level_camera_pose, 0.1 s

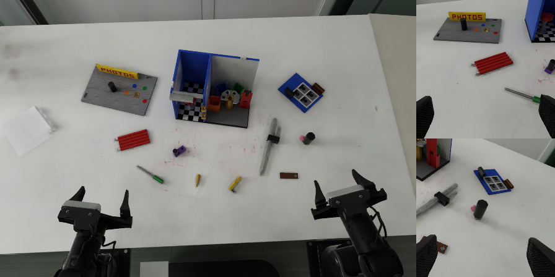R 316 798 186, -9 49 87, 94 -25 24, 85. L -246 816 156, 5 46 89, 100 6 -8, 100. Camera 957, 1 94 35, 100 -1 0
R579699296491549587594475524085 L438704289505546589600506492100

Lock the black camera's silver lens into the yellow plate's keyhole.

R579699298493557582585460535077
